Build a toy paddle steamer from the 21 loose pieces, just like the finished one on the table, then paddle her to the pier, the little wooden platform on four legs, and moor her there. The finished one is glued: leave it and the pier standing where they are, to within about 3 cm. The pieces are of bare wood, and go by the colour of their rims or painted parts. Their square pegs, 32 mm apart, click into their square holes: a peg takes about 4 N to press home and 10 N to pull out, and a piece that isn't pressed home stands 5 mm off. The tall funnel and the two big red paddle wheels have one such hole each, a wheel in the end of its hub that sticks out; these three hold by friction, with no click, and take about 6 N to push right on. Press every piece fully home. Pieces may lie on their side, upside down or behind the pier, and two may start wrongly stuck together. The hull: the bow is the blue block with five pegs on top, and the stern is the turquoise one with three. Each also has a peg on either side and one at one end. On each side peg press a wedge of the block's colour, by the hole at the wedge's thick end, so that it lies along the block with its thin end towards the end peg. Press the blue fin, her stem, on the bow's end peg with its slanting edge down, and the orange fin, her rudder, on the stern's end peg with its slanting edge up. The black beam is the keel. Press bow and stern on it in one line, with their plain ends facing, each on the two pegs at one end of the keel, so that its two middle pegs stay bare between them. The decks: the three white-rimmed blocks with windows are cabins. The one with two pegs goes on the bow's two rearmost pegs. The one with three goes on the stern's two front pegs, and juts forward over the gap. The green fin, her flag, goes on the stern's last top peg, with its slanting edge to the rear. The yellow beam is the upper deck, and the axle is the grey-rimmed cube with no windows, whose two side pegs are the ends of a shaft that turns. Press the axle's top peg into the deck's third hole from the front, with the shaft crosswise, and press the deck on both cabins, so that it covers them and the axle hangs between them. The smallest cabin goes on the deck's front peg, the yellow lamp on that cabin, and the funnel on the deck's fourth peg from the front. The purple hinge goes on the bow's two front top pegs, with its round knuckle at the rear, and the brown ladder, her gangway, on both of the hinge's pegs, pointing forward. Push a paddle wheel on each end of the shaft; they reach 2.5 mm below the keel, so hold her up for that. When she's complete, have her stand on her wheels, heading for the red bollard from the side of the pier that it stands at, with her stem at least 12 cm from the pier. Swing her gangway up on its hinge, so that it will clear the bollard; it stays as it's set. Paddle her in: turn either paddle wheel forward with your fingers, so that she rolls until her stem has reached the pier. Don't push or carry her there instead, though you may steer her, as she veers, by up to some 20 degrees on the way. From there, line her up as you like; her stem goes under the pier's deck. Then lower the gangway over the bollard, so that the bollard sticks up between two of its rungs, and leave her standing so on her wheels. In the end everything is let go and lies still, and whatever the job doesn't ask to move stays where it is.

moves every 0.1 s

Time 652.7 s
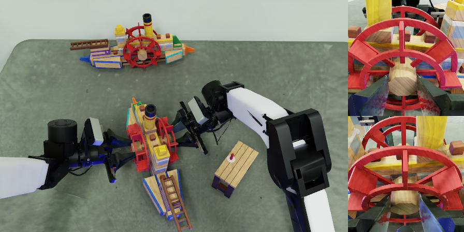C553 R498662344413537469467503594031 L482660338588536531534498406031

R492495494498498504490 L504496499498504500490
R492495494498498504490 L503496499499505499490
R492495494498498504490 L503497499502505499490
R492495494499498504490 L504497498504504498490
R492495494498498504490 L504497498505503497490
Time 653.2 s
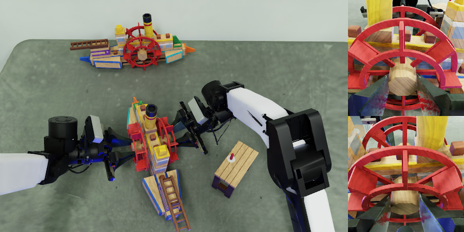C553 R498662344413537469467503594031 L482660338589536528532496405031

R491494493498498504490 L504496498504502498490
R490493492498497505490 L505495497
R490493493499497505490 L505495498
R490493493499498505490 L505495498
R490493492498498505490 L505495498
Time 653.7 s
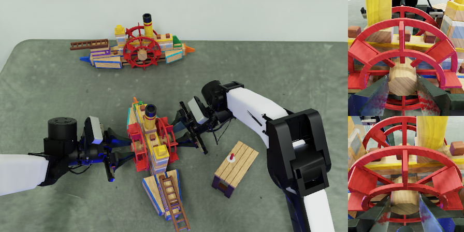C553 R498662344413537469467503594031 L482660338589535529532497405031

R490493493498498505490 L505495498
R492495494499498504490 L504496498501501499490
R494497495499498503490 L503497498
R496498496499499503490 L502498498501500500490
R497499497 L501499498
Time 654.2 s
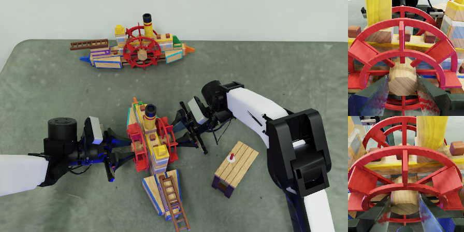C553 R498662344413537469467503594031 L482660338589535529532497405031

R499500498499500502490 L500499498500500500490
R498500498 L500499499
R498500498
R498500498
R498500498
R498500498
R499500498
R499500498
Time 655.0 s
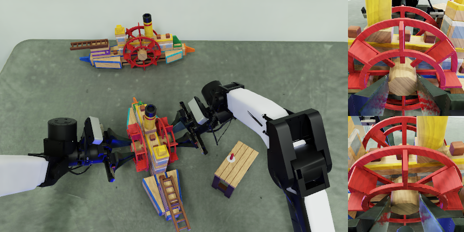C553 R498662343412536469467502595031 L482660338589536530532497405031

R499500498
R498500498
R499500498
hold
R499500498
hold
R498500498499499499490 L499501499501500498490
R496499499500500497490 L498502499501500496490
R496499498501500495490 L497502499502501494490
R496499499502500494490 L497501500502501494490
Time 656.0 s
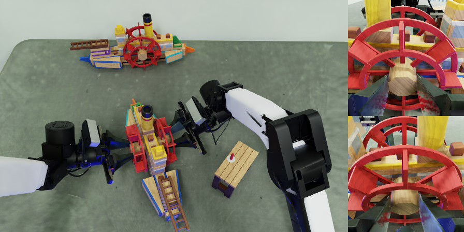C553 R497663343414539469467502594031 L481661337590531530533497406031

R496499499502500494490 L497501500503501494490
R497498500502501494490 L497501501503501494490
R495497498503499493490 L500498501503501495490
R493495497503498493490 L503495501504502497490
R493495496502497496490 L504494501504501498490
